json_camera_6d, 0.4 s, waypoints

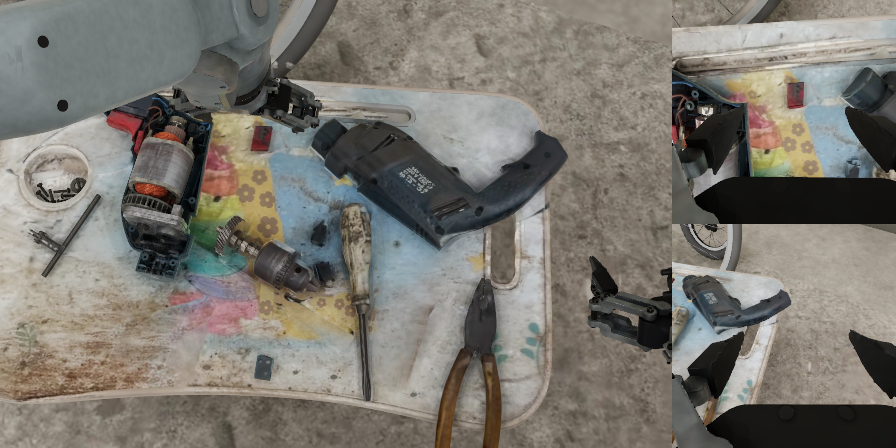R 273 24 864, -13 -52 84, 99 -14 7, 92. L -87 -104 1023, 2 20 98, 99 14 -5, 89. Camera 960, 0 -37 -93
{"right": {"position": [0.273, 0.024, 0.864], "rotation": [-0.083, -0.844, -0.530, 0.988, -0.140, 0.069], "gripper": 0.092}, "left": {"position": [-0.087, -0.104, 1.023], "rotation": [0.147, -0.969, 0.199, 0.989, 0.139, -0.053], "gripper": 0.089}}

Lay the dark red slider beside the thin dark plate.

{"right": {"position": [0.273, 0.024, 0.864], "rotation": [-0.083, -0.844, -0.530, 0.988, -0.140, 0.069], "gripper": 0.092}, "left": {"position": [-0.084, -0.103, 1.021], "rotation": [0.148, -0.969, 0.197, 0.988, 0.139, -0.060], "gripper": 0.089}}
